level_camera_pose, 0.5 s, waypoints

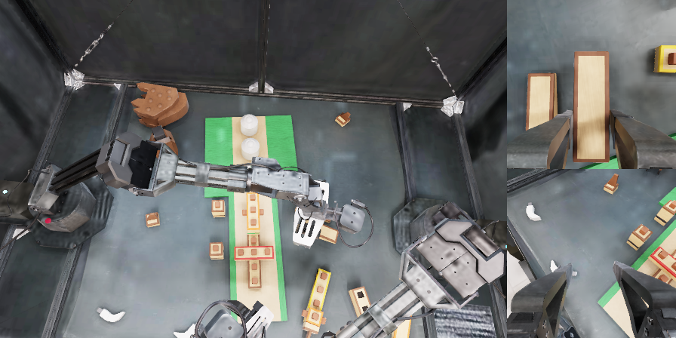R -70 740 36, -62 58 53, 64 0 77, 47. L 157 809 236, 27 96 -8, -33 2 -94, 31. Camera 867, 1 90 44, 100 -1 0
R482685259438558553564500577047 L539702309527596492467502406031

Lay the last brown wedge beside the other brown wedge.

R482685259438558553564500577048 L539709308525597492467501406000
